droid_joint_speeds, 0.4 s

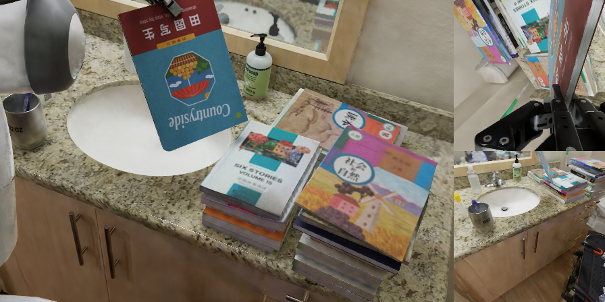R joints -8 25 6 -74 -48 82 54, 230 610 351, 69 -27 -67, -29 74 -60, 8. Camera 210 -266 813, 13 72 -68, 99 -10 8

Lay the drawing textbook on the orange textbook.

[-0.02, -0.03, 0.00, -0.06, -0.04, 0.11, -0.07, 1.00]
